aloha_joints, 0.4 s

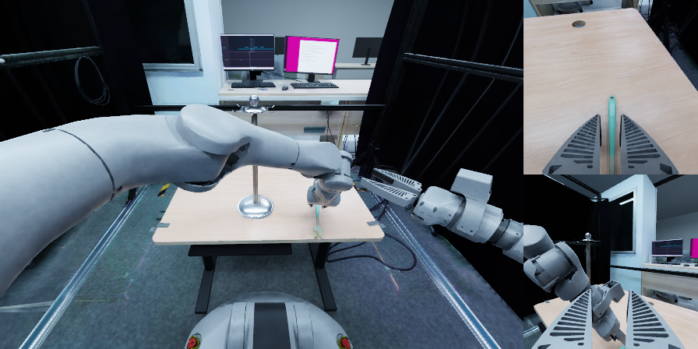R joints -95 -26 36 -119 37 -18 58, 346 -270 255, 74 67 0, 67 -74 0, 59. L joints -18 -14 119 -53 -149 12 49, 498 -190 30, 57 -11 -82, -18 -98 0, 33. Base. Camera -121 26 568, 84 0 -54, 0 -100 0
[-0.312, -0.250, 2.072, -0.925, -2.594, 0.213, 0.860, 0.28, -1.659, -0.460, 0.635, -2.073, 0.648, -0.309, 1.005, 0.49, 0.000, 0.000, 0.000]

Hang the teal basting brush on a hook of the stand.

[-0.293, -0.262, 2.081, -0.895, -2.586, 0.219, 0.846, 0.27, -1.659, -0.460, 0.635, -2.073, 0.648, -0.309, 1.005, 0.50, 0.000, 0.000, 0.000]
